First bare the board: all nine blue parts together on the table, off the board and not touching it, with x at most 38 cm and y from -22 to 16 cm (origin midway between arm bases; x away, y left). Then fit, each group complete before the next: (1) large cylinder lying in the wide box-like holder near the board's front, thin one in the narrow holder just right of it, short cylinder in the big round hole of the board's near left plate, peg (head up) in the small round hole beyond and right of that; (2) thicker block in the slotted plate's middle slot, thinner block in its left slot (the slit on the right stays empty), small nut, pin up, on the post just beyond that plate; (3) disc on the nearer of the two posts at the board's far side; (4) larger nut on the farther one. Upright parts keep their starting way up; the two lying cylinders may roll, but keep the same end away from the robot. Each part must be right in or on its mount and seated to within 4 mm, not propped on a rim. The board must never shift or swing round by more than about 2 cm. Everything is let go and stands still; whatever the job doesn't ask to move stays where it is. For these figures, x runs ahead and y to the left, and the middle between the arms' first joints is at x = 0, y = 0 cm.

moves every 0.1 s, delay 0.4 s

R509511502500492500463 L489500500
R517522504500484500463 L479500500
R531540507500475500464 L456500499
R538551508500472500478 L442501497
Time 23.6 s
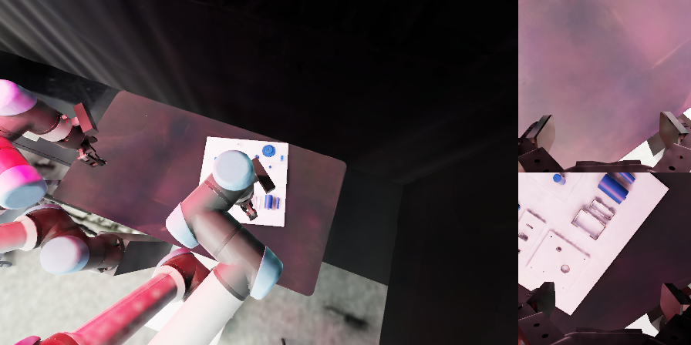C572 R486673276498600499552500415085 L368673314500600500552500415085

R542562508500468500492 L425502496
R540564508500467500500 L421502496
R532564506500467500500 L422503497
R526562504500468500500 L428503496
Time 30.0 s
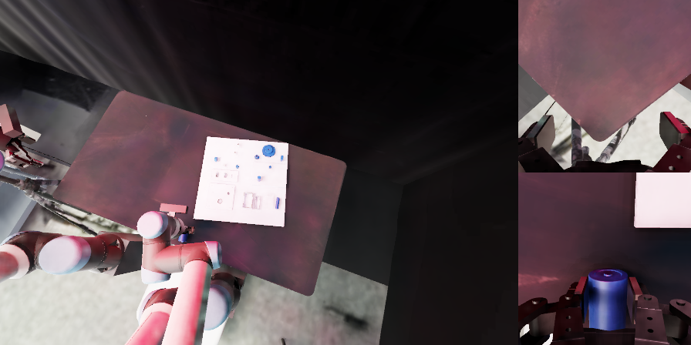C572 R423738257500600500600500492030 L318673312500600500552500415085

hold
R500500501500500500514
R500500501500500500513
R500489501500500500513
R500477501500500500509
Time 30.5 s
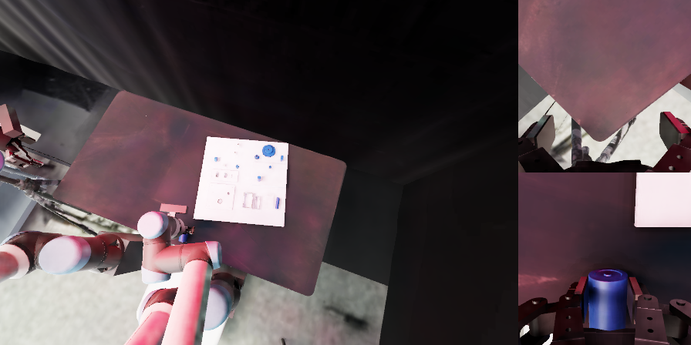C572 R423739257500600500600500492030 L318673312500600500552500415085

R521472507
R543476514
R565487520
R571495522
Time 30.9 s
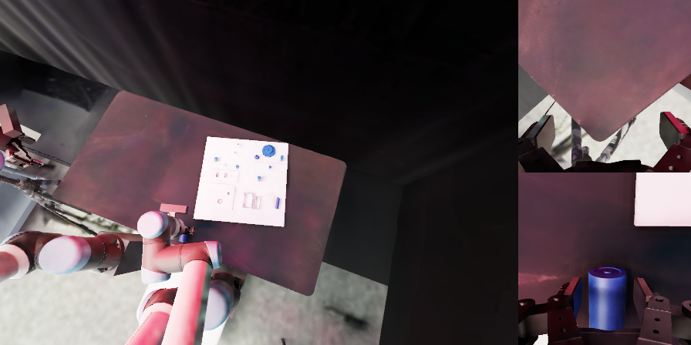C572 R423735256500600500600500492042 L318673312500600500552500415085

R575500523500501500500
R575500523
R576501523500502500500
R576501522
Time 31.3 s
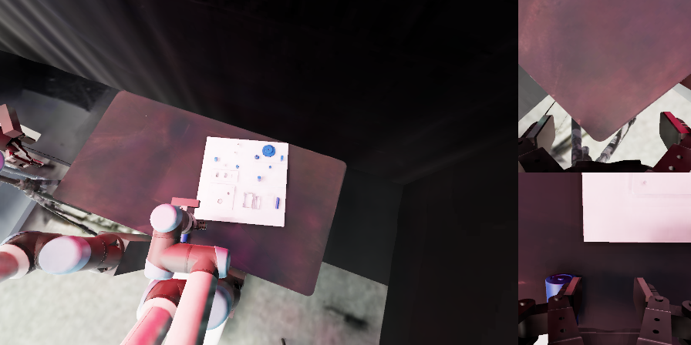C572 R442730262500600500600500492043 L318673312500600500552500415085

R576501522500502500500
R576500523
R577501523500502500500
R576500523
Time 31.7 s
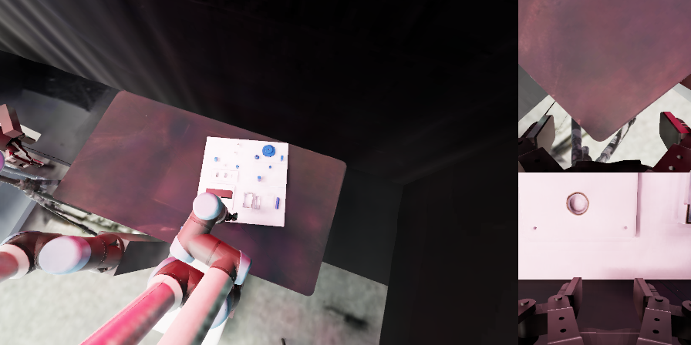C572 R470730271500600500600500490043 L318673312500600500552500415085

R572501521
R568501520500501499500
R552504515
R538505511
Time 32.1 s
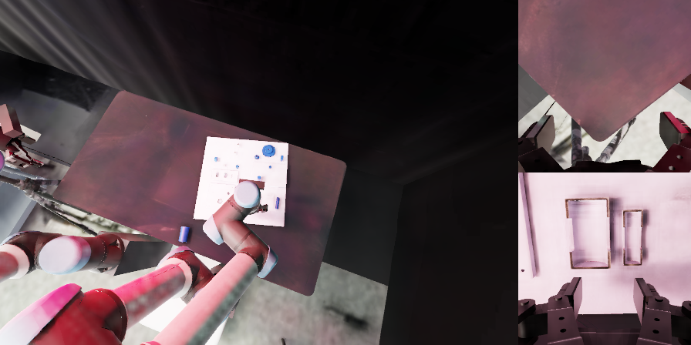C572 R497731279499600500599500488043 L318673312500600500552500415085

R518504505
R509501502
hold
hold
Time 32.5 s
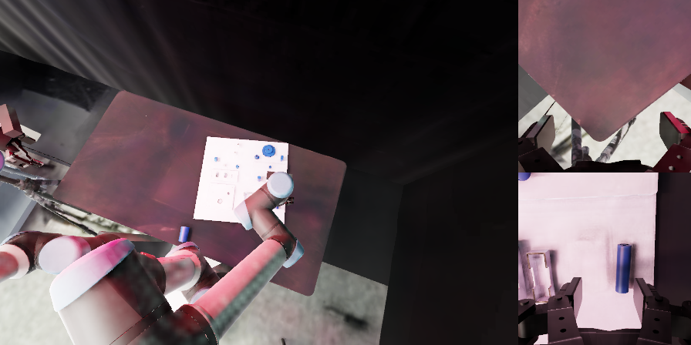C572 R517732285500600500599500487043 L318673312500600500552500415085

hold
hold
R500512500500501500487
R499525499500502500487
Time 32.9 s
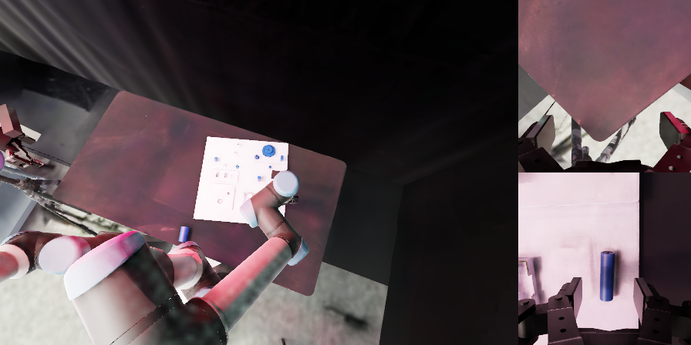C572 R519732286500600500599500487043 L318673312500600500552500415085

R498524499500502501487
R498515499
R498505499
R499503499
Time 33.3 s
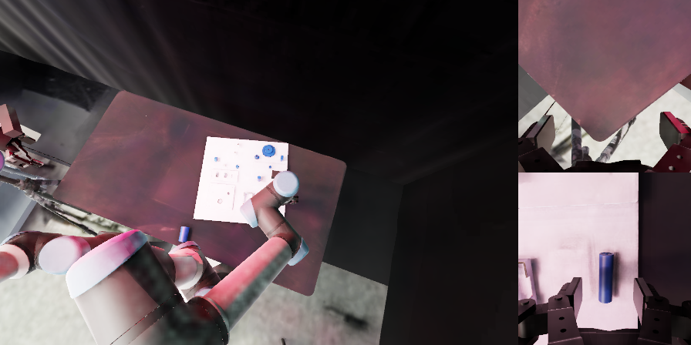C572 R519736286501600500599499486030 L318673312500600500552500415085

hold
hold
hold
hold
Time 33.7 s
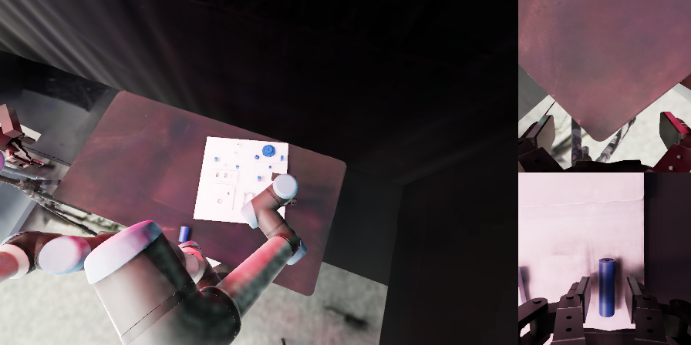C572 R519739286500600500599500485029 L318673312500600500552500415085

hold
R499501500500500500470
R499500500500500500470
R499500500500500500471
R499499500500500500485
R498485499500500500487
R496471499500500500487
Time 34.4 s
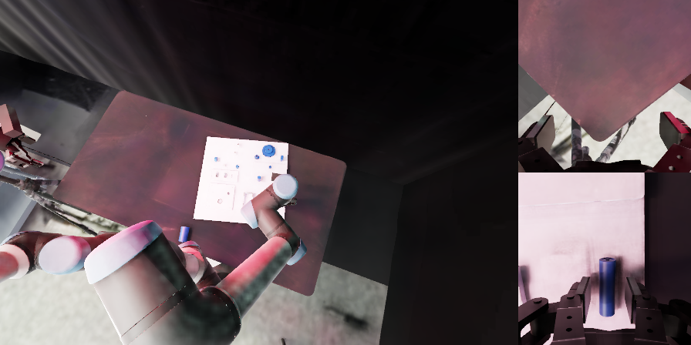C572 R519739286500600500599500485015 L318673312500600500552500415085

R472468495501499499487
R449476490
R429488486
R427494485500499500490
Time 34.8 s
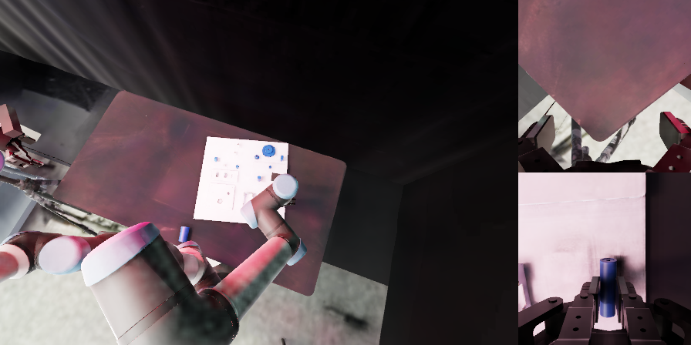C572 R518735285499600499599501485013 L318673312500600500552500415085

R424499485
R424499484
R424499484500498500490
R424499484
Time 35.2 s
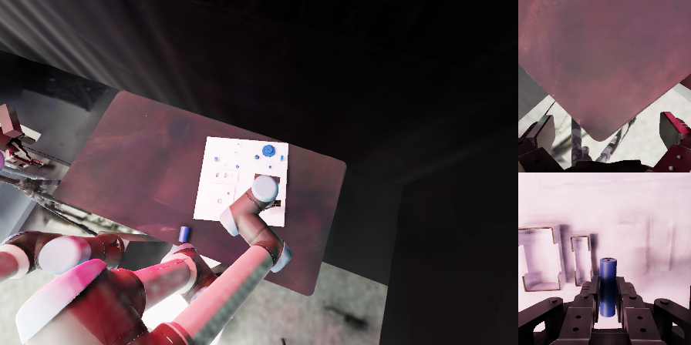C572 R497729280500600500599500486013 L318673312500600500552500415085

R424499484
R423500483500498500490
R423500483
R423500483
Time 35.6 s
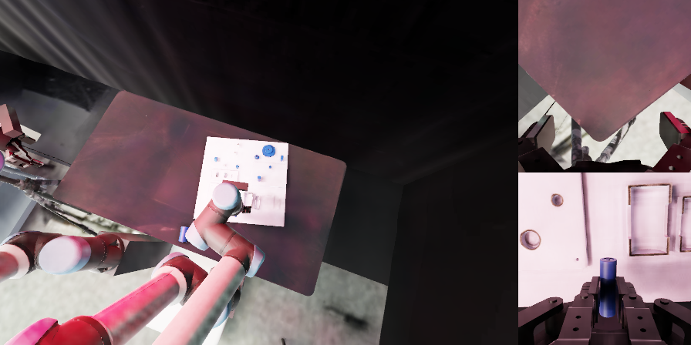C572 R469729274500600500599500488013 L318673312500600500552500415085

R424500483500499500490
R424500484
R428504485501498500490
R431509486
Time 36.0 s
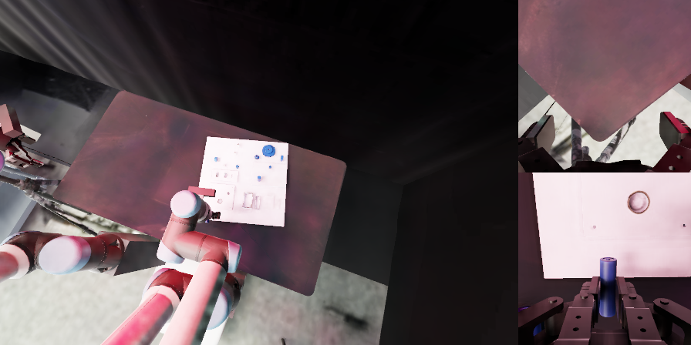C572 R441729268500600500599500490013 L318673312500600500552500415085

R454520490
R475528494
R494525499
R497518499
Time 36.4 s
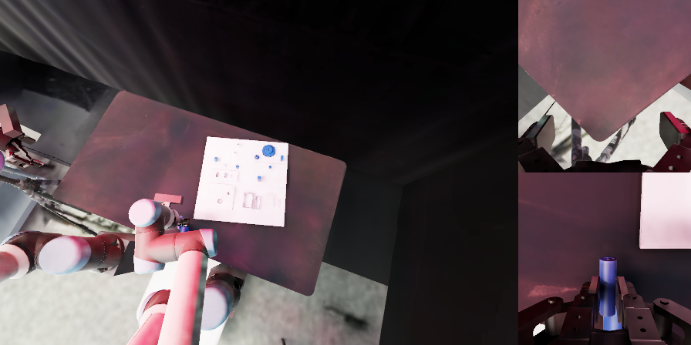C572 R415731262500600500600500492013 L318673312500600500552500415085

R499509500
R499506499
R499502500
hold
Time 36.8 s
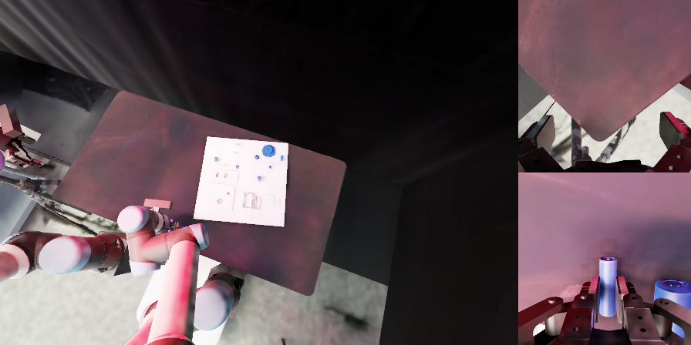C572 R408739261500600500600500492013 L318673312500600500552500415085

hold
hold
R500500499500499500519
R500499499500499500519
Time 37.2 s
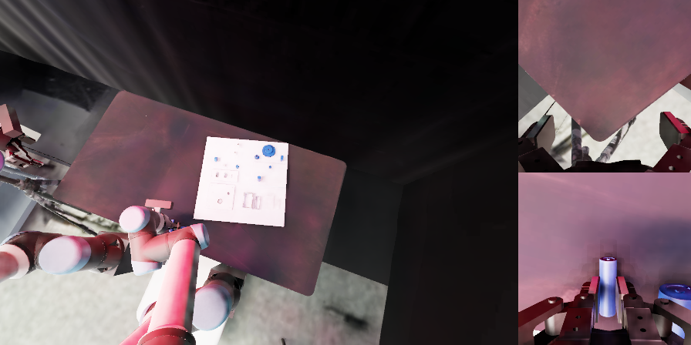C572 R408741261500600500600500492013 L318673312500600500552500415085

R500487500500500500519
R500475500500500500511
R514458509
R528450516
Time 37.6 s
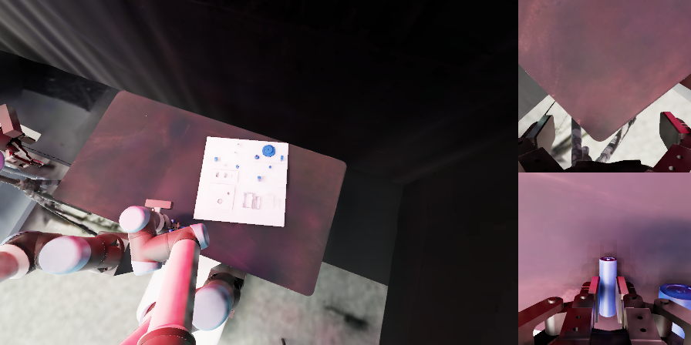C572 R408741260500600500600500492020 L318673312500600500552500415085

R551463530
R563483536
R573499541
R573499540
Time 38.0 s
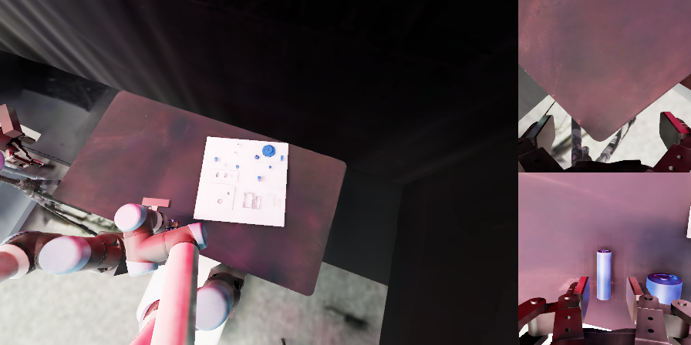C572 R413728263500600500600500492031 L318673312500600500552500415085

R573499541
R573499541
R573499541
R574499541
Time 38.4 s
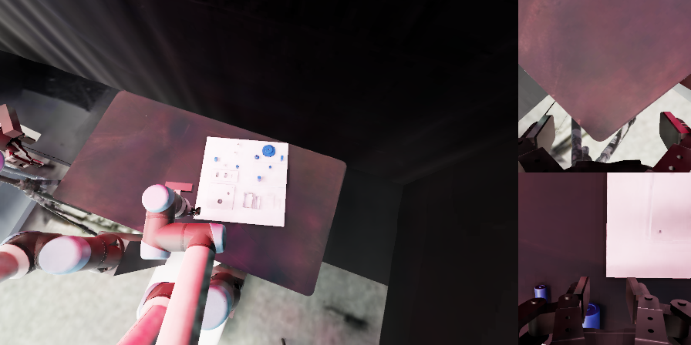C572 R437725276500600500600500492031 L318673312500600500552500415085

R574499541
R574499541
R570499539
R567499538
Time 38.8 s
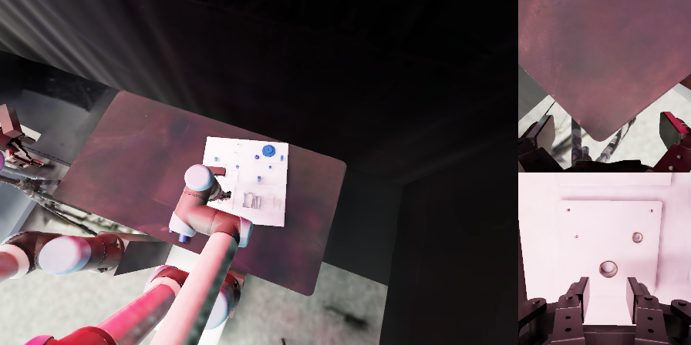C572 R464725291500600500600500492031 L318673312500600500552500415085

R552501529
R539502521
R518501510
R508500505
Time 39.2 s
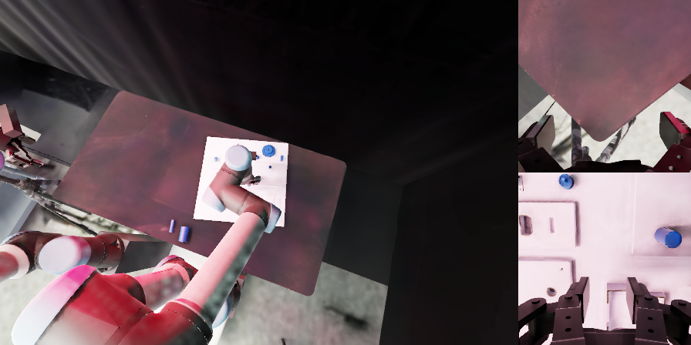C572 R489724306500600500600500492031 L318673312500600500552500415085

hold
hold
R500508500
R500516500
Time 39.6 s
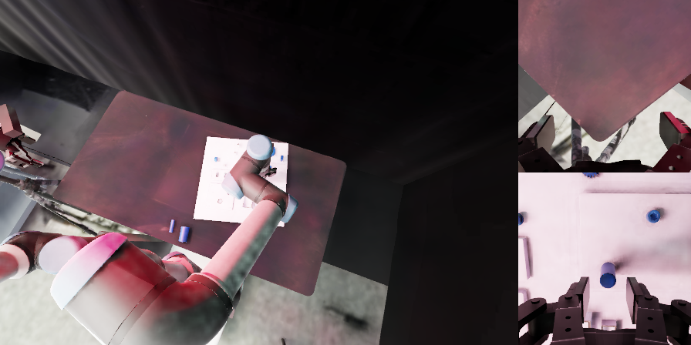C572 R499725311500600500600500492031 L318673312500600500552500415085

R500520500
R500517500
R499513499
R499510499
R499505499
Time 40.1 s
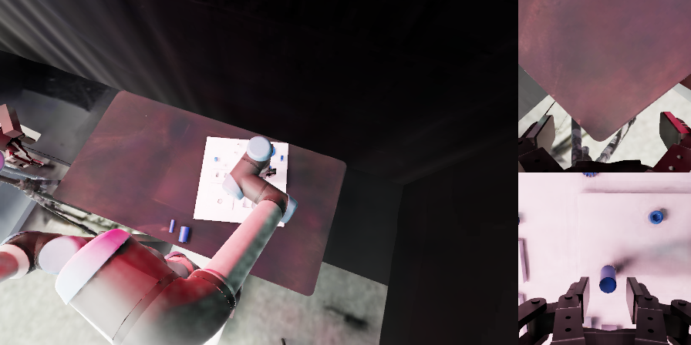C572 R499729311500600500600500492031 L318673312500600500552500415085

R500502500
R499501499
hold
R499500500500500500469
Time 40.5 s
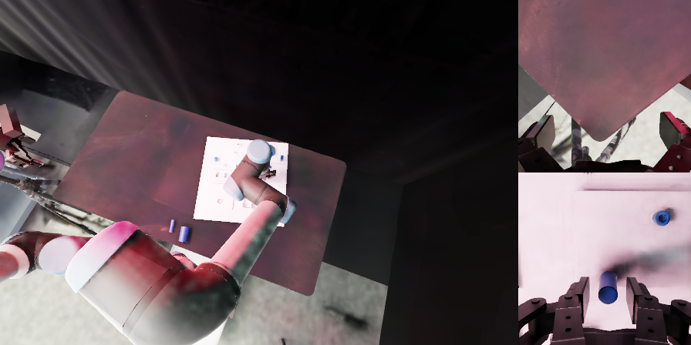C572 R499733311500600500600500492031 L318673312500600500552500415085

R500499500500500500469
R500499500500500500469
R500499500500500500484
R499483500500500500486
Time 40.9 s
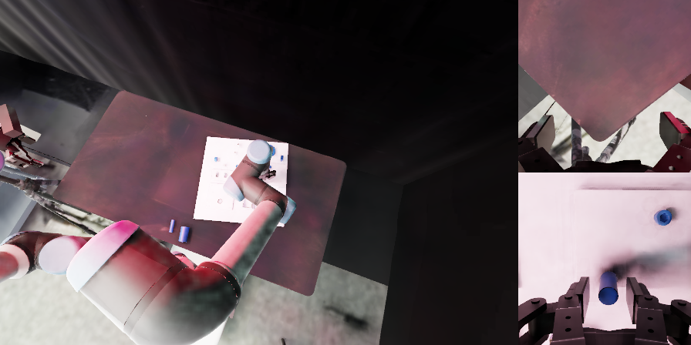C572 R499733311500600500600500492031 L318673312500600500552500415085

R498468500500500500486
R470468493500500500486
R443480487
R421492482
